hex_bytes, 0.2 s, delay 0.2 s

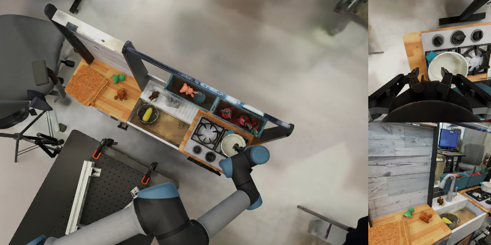R 290 1347 3, -3 100 2, -82 -4 57, 64. Camera 1615, 0 99 12, 100 0 0

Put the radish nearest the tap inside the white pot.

82A80377C800800800390
